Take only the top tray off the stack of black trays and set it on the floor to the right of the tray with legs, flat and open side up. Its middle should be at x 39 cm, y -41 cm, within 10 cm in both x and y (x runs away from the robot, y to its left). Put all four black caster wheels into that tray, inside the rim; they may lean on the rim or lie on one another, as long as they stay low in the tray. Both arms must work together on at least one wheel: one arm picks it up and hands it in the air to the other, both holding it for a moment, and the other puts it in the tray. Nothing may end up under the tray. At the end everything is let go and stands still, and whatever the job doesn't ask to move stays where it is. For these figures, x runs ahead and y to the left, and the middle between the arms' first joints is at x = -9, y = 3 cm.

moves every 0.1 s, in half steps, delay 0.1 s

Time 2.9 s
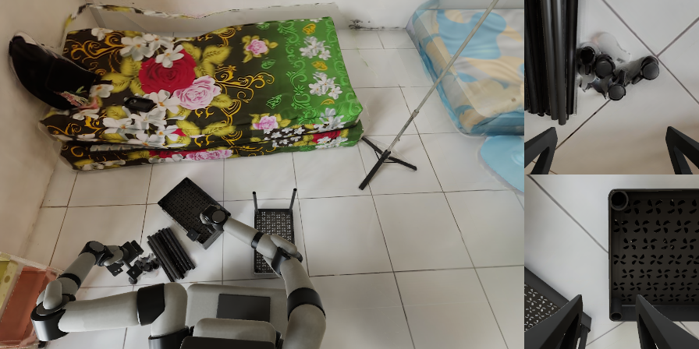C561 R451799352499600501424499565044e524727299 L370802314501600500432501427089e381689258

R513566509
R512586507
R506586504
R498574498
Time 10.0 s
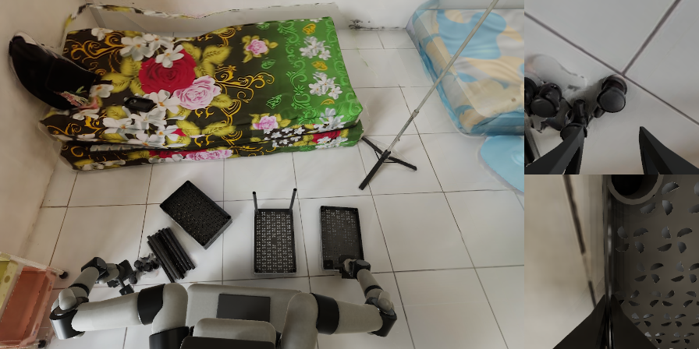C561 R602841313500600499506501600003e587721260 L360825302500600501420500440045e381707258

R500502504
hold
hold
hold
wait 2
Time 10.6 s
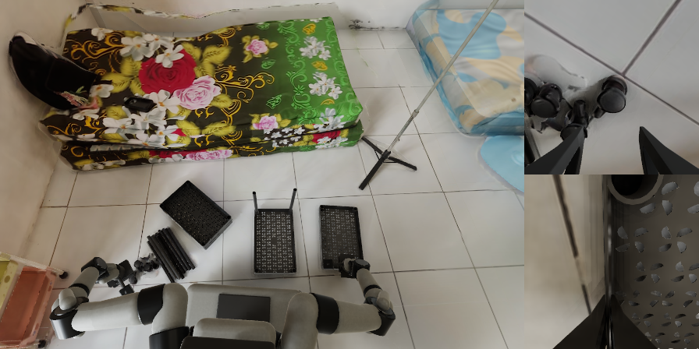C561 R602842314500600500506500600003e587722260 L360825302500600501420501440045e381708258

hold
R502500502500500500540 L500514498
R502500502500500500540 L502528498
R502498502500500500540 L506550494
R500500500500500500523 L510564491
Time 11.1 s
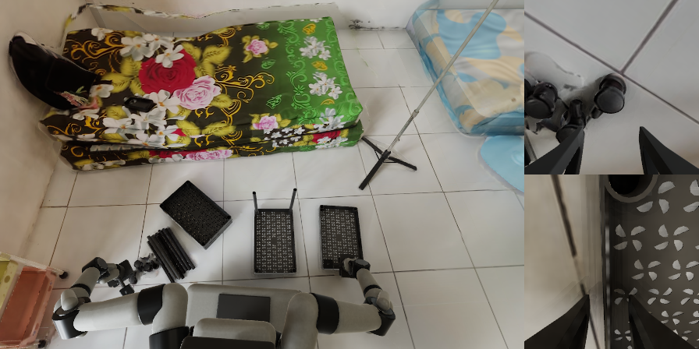C561 R602842314500600500506500600044e587722260 L359829302499600501420500440045e381712258

R500500500500500500510 L512558493
L514548495
L508530500
L504518500
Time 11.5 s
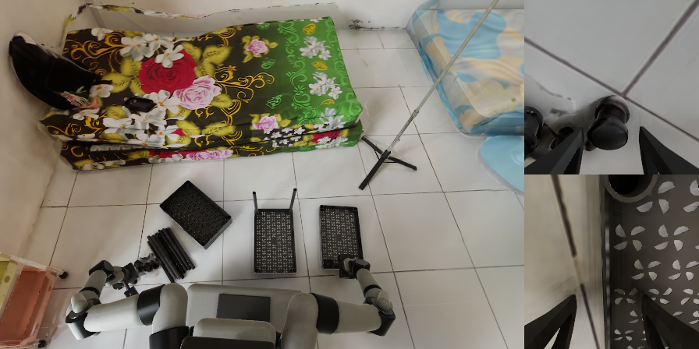C561 R602842314500600500506500600054e587722260 L359839301499600500420500440045e383721258

L504508500
L504502500
hold
hold
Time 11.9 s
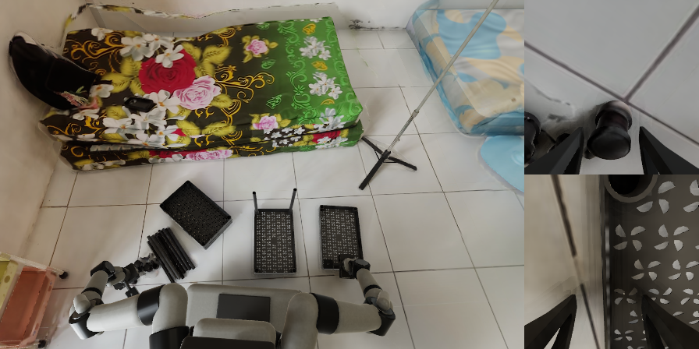C561 R602842314500600500506500600054e587722260 L360840301500600501420500440045e384723258

L502500500500500500460
L502502500500500500460
L502502500500500500468
L500500500500500500468
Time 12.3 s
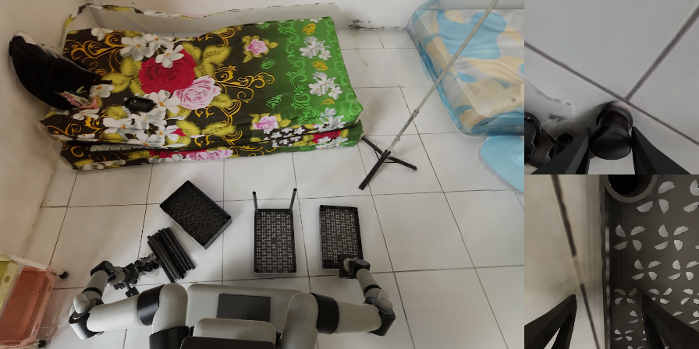C561 R602842314500600500506500600054e587721260 L360840301500600501420500440032e384722258

L500500498500500500468
R500482500 L500482500
R500462500 L502464500
R490420505 L506422504
R488386509 L511388511
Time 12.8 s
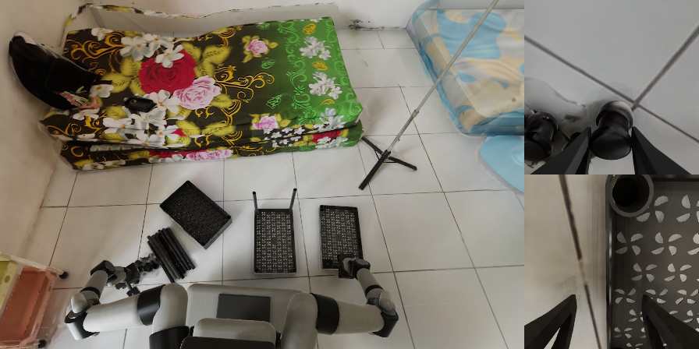C561 R599835314499600500505500600054e589716259 L364834300503600500420502440032e382716258

R473394516494508508500 L530390526499500490490
R467418514487516517500 L540412534499498476490
R444440509480522529500 L576436532498498462490
R421448512476524537500 L609446542498498456490
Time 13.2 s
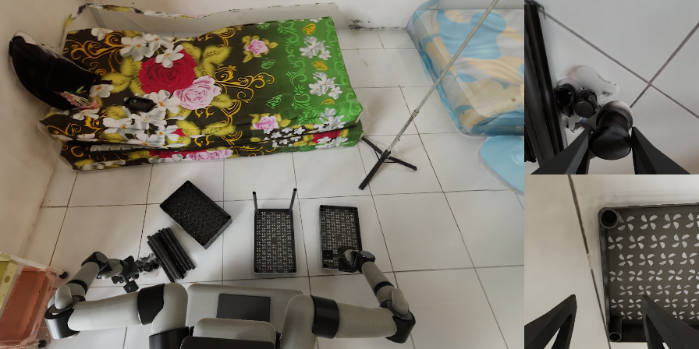C561 R591818316486599493514509599054e591704257 L373816304517599497421512439032e381702259

R407448519476526539500 L621446553499498454490
R397444526478526539500 L625446557499498454490
R391442524476524541500 L623446549497500454490
R393442522476524541500 L621446549499500454490
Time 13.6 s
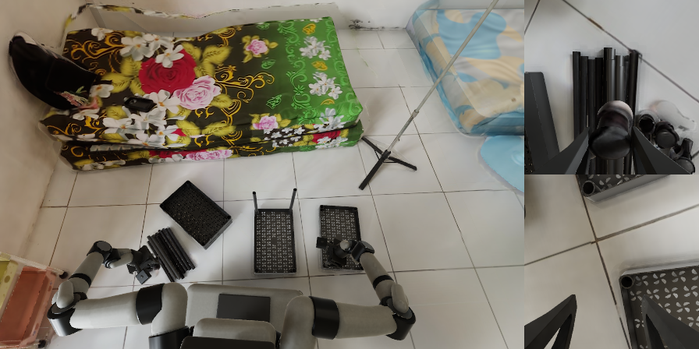C561 R572808319457588483526531591054e591703259 L399805313549587495430536438032e381705261

R393442522476524541500 L619446553500498456490
R391442522476524541500 L621446553498498456490
R391442522474524542500 L623444551497500454490
R389442520474524542500 L625448543497500452490
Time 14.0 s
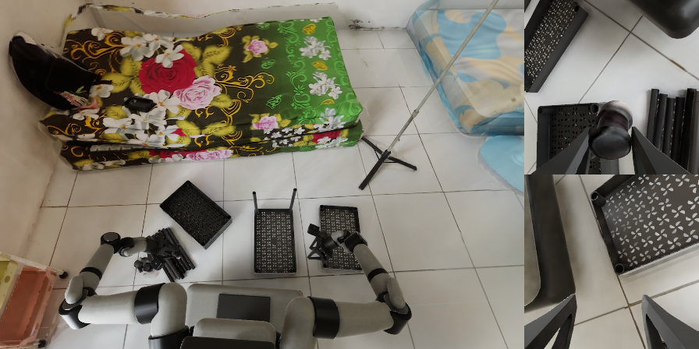C561 R551796324430569480530553579054e589705263 L423794324574567495446555436032e384712266

R391440520476524541500 L625448545497500454490
R391440520476524543500 L625446545497500454490
R399444518476524541500 L617446542497500452490
R405452513474524542500 L608452536497500450490
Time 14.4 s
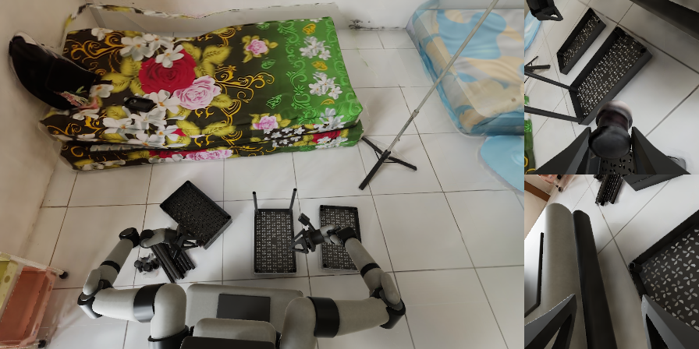C561 R530784329410541486524573564054e588709265 L447783332592539495467568435032e390721272

R400460510476522539500e492544502 L615460524498500456490
R394462510478522535500e490548501 L631460515498500462490
R388466504476520537500 L628460505496500460490
R394470502476520537500 L616470496496498458490
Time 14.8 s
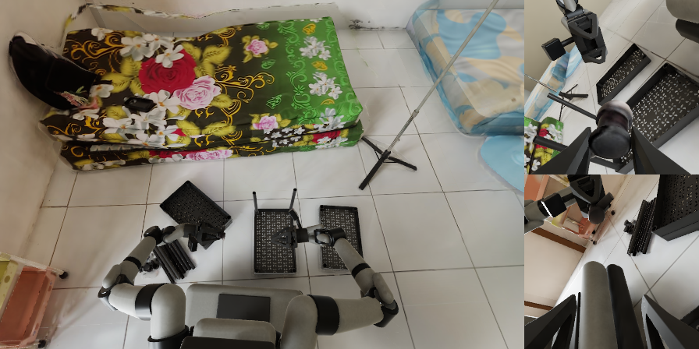C561 R510775333401515498512587549054e586717266 L471774336599512494487574434032e398731276

R408482497481514527500 L594488493497498474490
R420488496489510519500 L580496494497500490490
R434492500495504510500 L550492503
R440496497 L530494504
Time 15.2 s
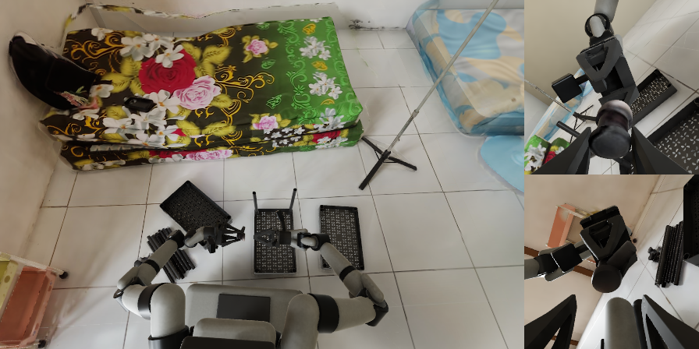C561 R494773333400501506504591540054e583724267 L487773334600500494496573432032e403739276

R456496498 L514500503
R470496498 L506498502e502510494
R486498497 Le500508494
R494498496
